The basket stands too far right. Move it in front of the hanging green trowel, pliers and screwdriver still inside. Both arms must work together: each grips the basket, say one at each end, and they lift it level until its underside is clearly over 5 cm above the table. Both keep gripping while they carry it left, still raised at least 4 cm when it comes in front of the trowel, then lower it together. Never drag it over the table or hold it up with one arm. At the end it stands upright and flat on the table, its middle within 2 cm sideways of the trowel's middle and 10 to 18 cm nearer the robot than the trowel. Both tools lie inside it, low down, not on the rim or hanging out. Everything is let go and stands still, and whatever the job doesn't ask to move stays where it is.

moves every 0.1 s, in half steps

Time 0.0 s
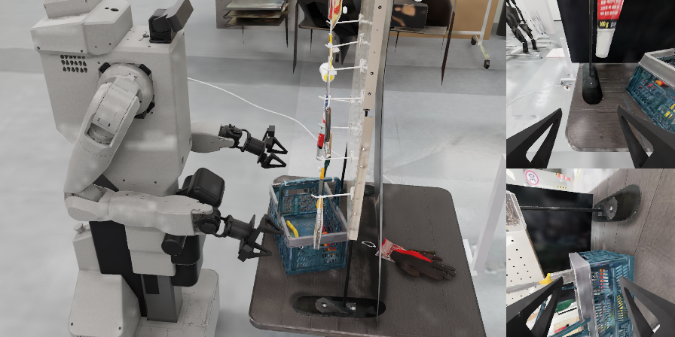C533 R518784577593536491464593503089e366773621 L531786697592538489487501401089e372773711

R500492504501494498475 L503490488507506494475
R499486508503488497475 L508478480513510488475
R497476512502482494487e472508412 L511468468520516482486
R496472509502480494500e467506386 L514462465524520477500
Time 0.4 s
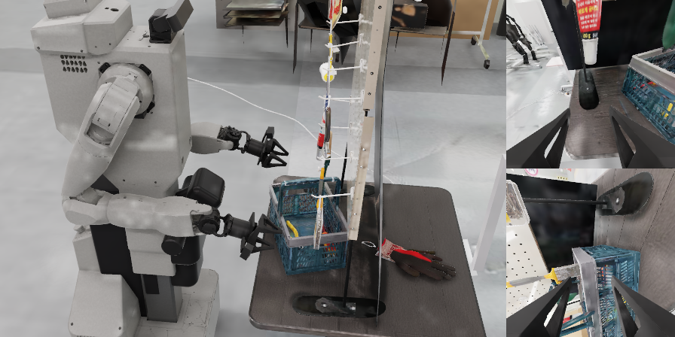C533 R518781578594534499466594503063e365773614 L531783692594531485480511403062e373773716

R497468514501474492500e469504381 L515458463525522475500
R497466525503470493500e478502397 L515458461525522475500
R495468524503472493500e488500420 L518456460525520473500
R498468523503474493500 L519456458525520473500
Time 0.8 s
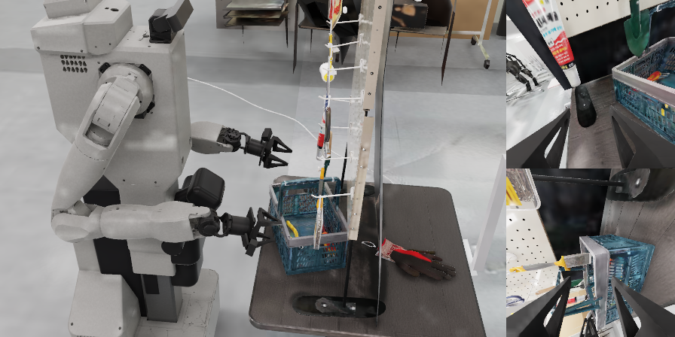C533 R518774582594529517471596499064e362774596 L533775682595518474470531410062e377773726

R499470519503476493500 L518458460527520476500
R500470515503478493500 L519458462527520476500
R503468510503478493500 L520458461525522473500
R505468510503478493500 L519460458525522473500
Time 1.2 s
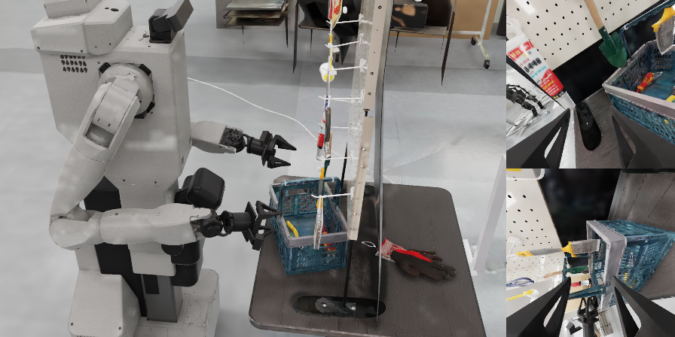C533 R518768587591524534476597497064e363774588 L535768673592507463465552422062e385773735

R506472511503478493500 L518462460527520474500
R506474511503478493500 L519460458525520473500
R509480510503478493500 L519462458525522475500
R511480511503478493500 L519464458525522475500
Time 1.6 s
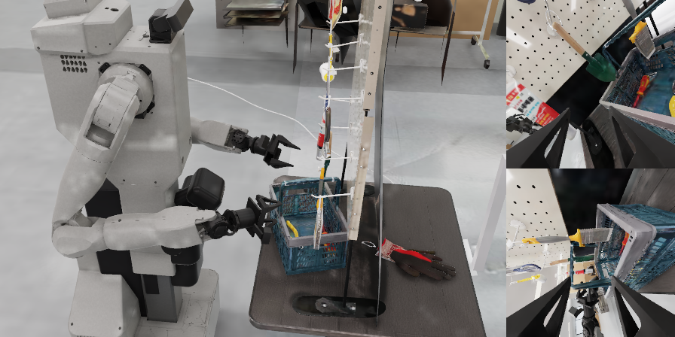C533 R519763591585518549482598496064e367775579 L537762663586500450464570438062e395773742

R515480512503478493500 L518466460525520473500
R516480515503478493500 L519468458525520473500
R516482519503478493500e532494424 L519472458525520473500
R516484524505476493500e534488414 L521472459525520473500
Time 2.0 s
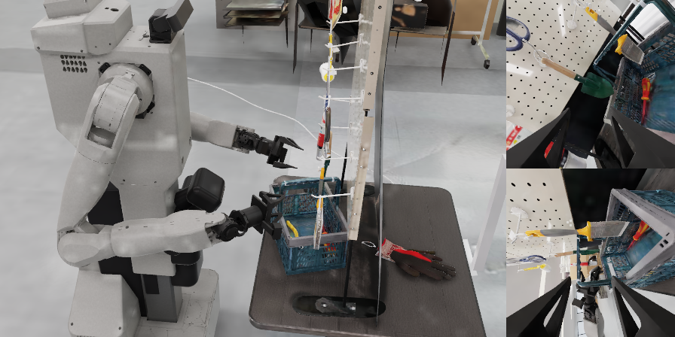C533 R522759594578512562488599496064e374775569 L539757653577495437470585456062e407773747

R515488527503474493500e538486414 L521476457525520473500
R517488522501476492500 L521478457525520473500
R518488526503476493500 L521484457525520473500
R518488531505476493500e549482429 L521486457525520473500
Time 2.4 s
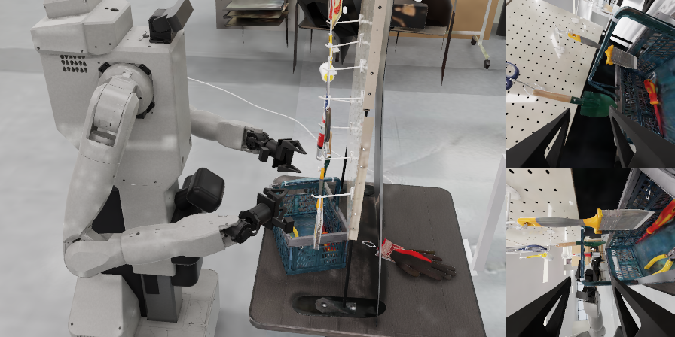C533 R525756599567507574494600497064e382773556 L541755642566495425480595476062e420772750

R517488528505478493500e547474418 L522488459524518477500
R514492520501480496500e544470416 L521488468519514479500
R513494510500484496500 L518488477515512482500
R508496507501490496500 L513494490510506491500
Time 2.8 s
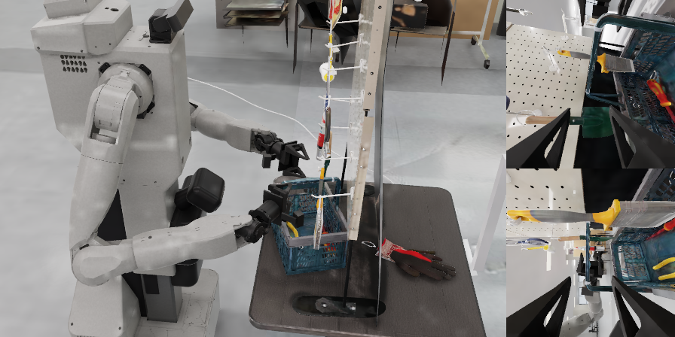C533 R528754603558503582498600497064e390769543 L543754635557497418490599489062e430771750

R503500514503492499500e518476453 L512494492507506492500
R500504515502492501500e519468441 L511496489508506490500
R503506510500492500500e521466442 L511496489508506490500
R508496501499494497500 L512492492508506490500
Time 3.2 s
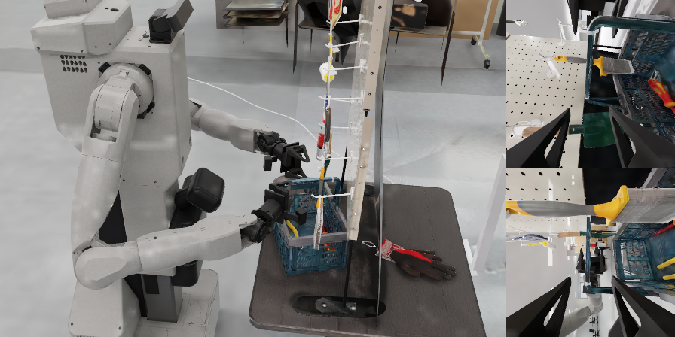C533 R528754605553502585500600498064e394764536 L543755632554498416495600494062e433771749

R505498504 L510494495507504492500
R501500513502494501500e516482470 L510496495507504492500
R500502515504492500500e521476463 L509496493507504492500
R502504505 L508496497504504495500
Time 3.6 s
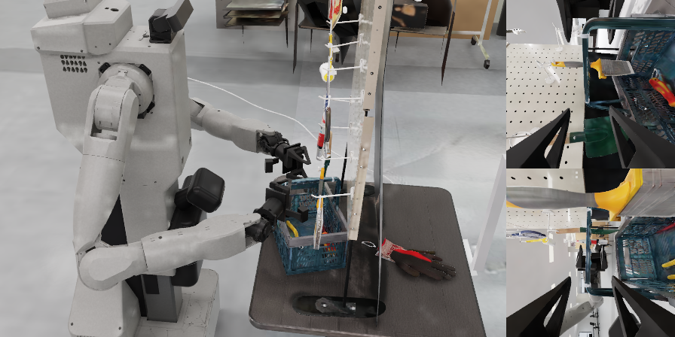C533 R528754608549501587500600499064e397762531 L544755629551500414499600499062e436770749

R507498494 L509494504
Re501494492 L509496506
Re500494494 L507496505
R497506501 L507494505
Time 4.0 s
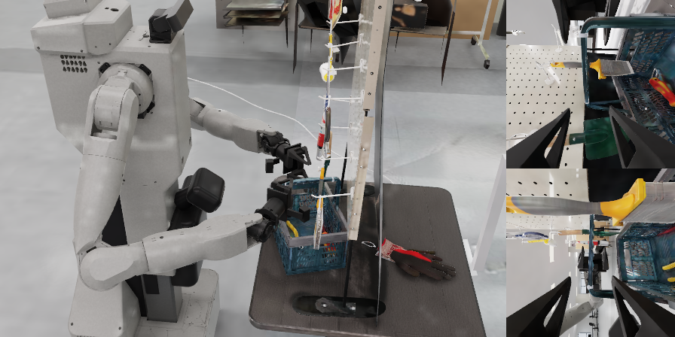C533 R529753607549500587501600500064e398760529 L544755629550500413499600499062e437770749

L506494507
L505496504
hold
hold
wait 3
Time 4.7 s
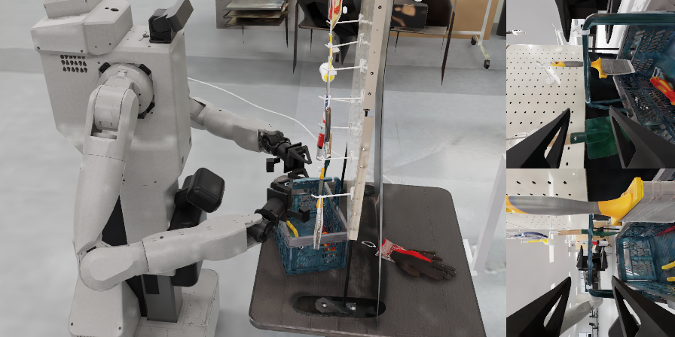C533 R528753607549500587501600500064e398761530 L545754630550500413499600499062e438770749

R515498517500500500489 L511496483501498498489
R525498534500500500489 L524492466501498498489
R523494528500500500494 L521488469500500500494
R521488523501500498487e529498496 L519486469498500499486
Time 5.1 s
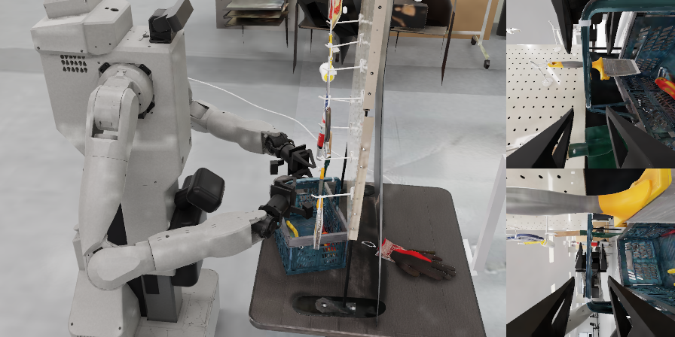C533 R532754612549500587500600500049e402762532 L548754625550500413500600500048e442771745

R519496523498500499487e529496492 L518494471500498500486
R519496523498500499493 L518496471500498500493
R518490514 L513492473
R512496518 L512494479
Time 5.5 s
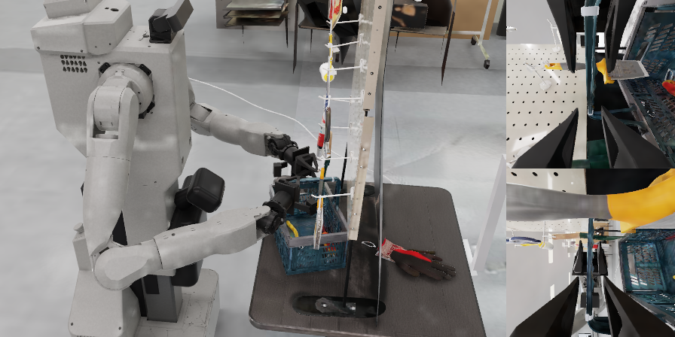C533 R535753616549501587500600499038e406762531 L550753621550500413500600500036e445772741

R508500514 L510496487
R509498510500500500487e513498499 L507498488500498500487
R509496510499500497487e514498497 L506498485500498500487
R508496512499500497493 L508500484500500500493
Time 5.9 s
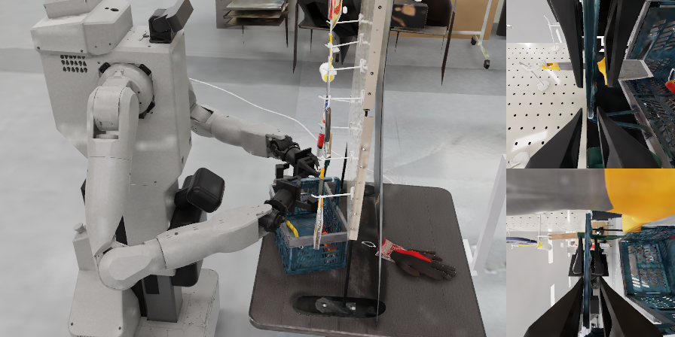C533 R536754618549501587500600499024e408763532 L552753618551501414500600500023e446772739

R509494510 L508496484
R507498509 L506496490
R504498506500498500476 L503496493499498497476
R502500501500500500476 L500500496498498499476
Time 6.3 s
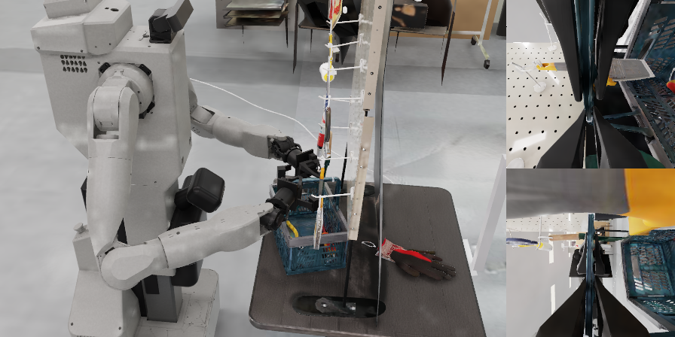C533 R537753619549500587500600500012e409763533 L553753617551501414500600501012e447773737

R503500499498500499489 L499496497498500499489
R500500500498500499489 L499496497498500499488
R500500500500500500489 L499496497498500499488
L499498497
L499498497
hold
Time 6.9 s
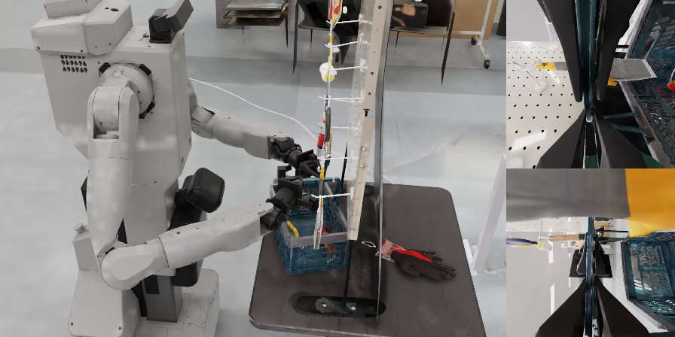C533 R537753619549500587500600500012e409763533 L553753617551501414499600501012e447773737

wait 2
R502488501 L500488500
R500478500 L500478500
R486478499499502502490 L484476496500502500490
R468474498500504500490 L469472492501506498490
R448476497503504497490 L446476490499508497490
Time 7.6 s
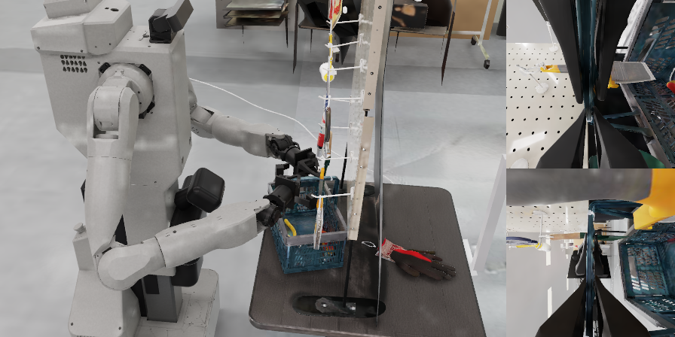C533 R534751619552503585499600497012e406762531 L551752616551503414498600502012e446773737

R435486496505504498490 L435484490497508497490
R453492499e448502506 L454488493496506499490
R457492500504502500490e453504511 L459488495496506499490
R461486502 L461480495497506497490
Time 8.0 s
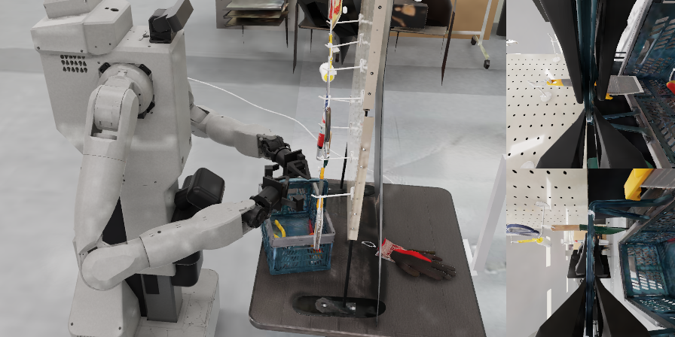C533 R525752618554503584499600497012e397761531 L542752615548503412498600502012e442773740

R458482503505502498490 L458480497497506497490
R468488500 L469484496
R474490501e470504512 L474488496
R478492502503500497490e472508517 L479488498
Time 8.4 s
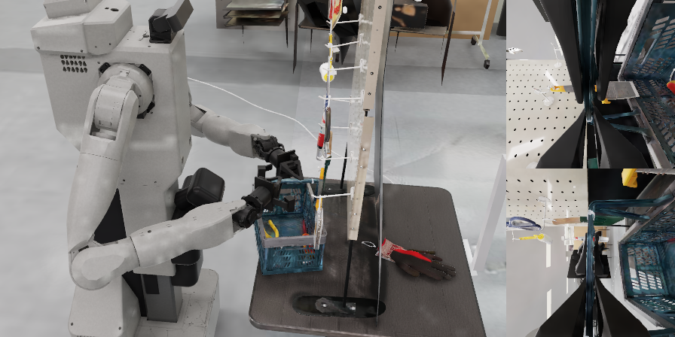C533 R520752618555503583499600497012e390761531 L536753614547503412498600502012e439773741

R481492503 L479488498497504497490
R481496503 L481492499
R487492501 L488488497
R490496503 L492494499
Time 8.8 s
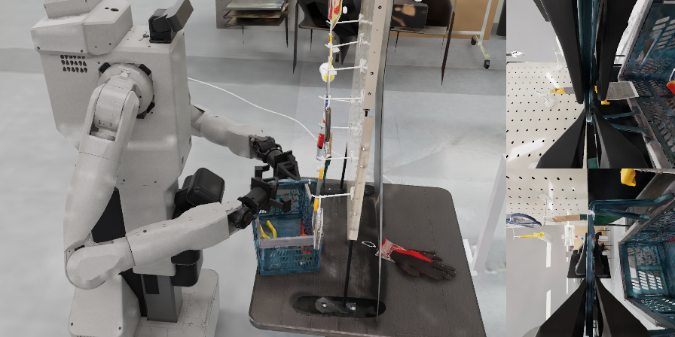C533 R518753618556503583500600497012e387761533 L534753614546503411499600502012e438773742

R495502502e490508513 L494500500
R495504502e492510516 L494504500
R494502504
R497500501
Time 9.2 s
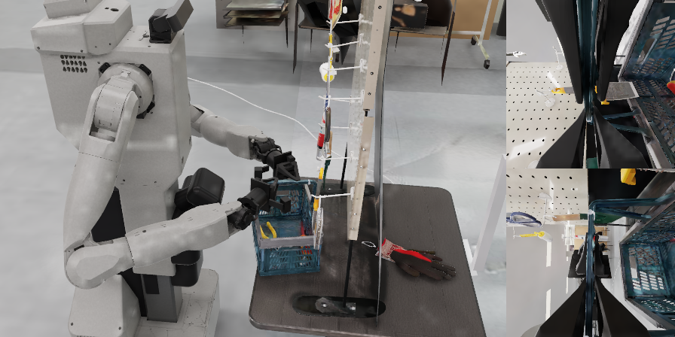C533 R518753618556502583501600497012e386763535 L534753614546501411499600501012e437773742

hold
hold
hold
hold
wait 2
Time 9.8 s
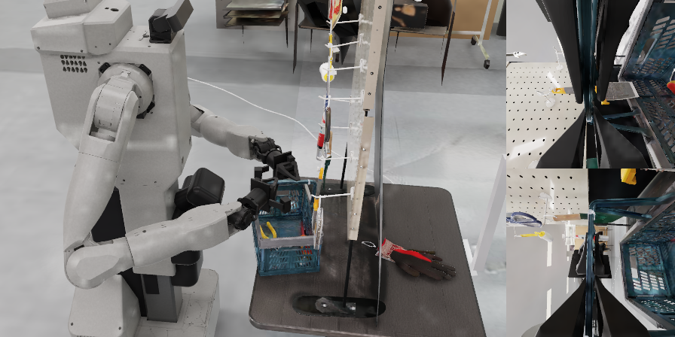C533 R518753618555501583501600498012e386763535 L534753614546501411499600501012e437773742

hold
R497500501502500501523
R497500501502500501523
R500500500498500499519
L506502502
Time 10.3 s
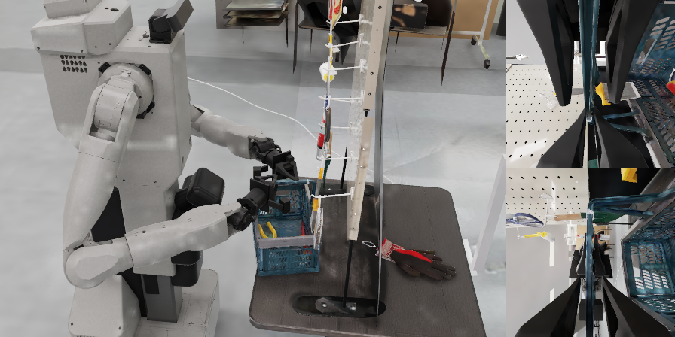C533 R517753618555500583500600500033e386763535 L533753614545500410500600501012e437773742

L506502502
L504502501
hold
R493500491500502500531
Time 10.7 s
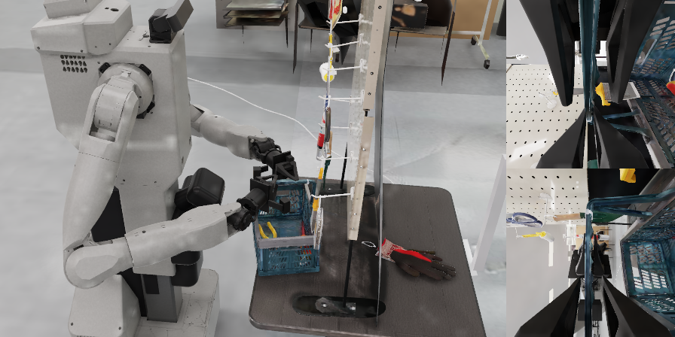C533 R517753618555500583500600500040e385762534 L533753614545500410500600501012e437773742

R486498480500502500531
R478500470500500500518
R474502462
R493498463490504494500
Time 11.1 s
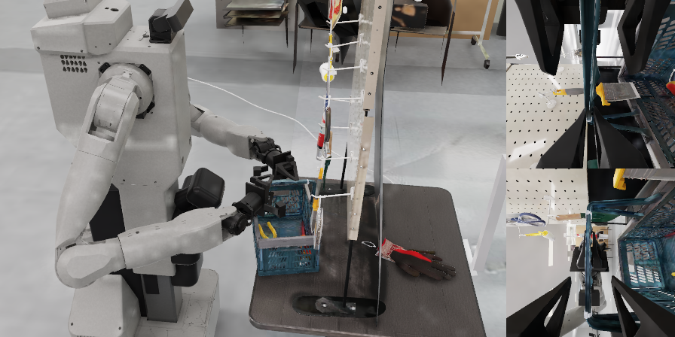C533 R514754613556501583500600498063e381759532 L533753614545501410500600500012e437773742

R510496469478510489500
R521490474471512482500
R524482473469514479500
R524484473469514479500
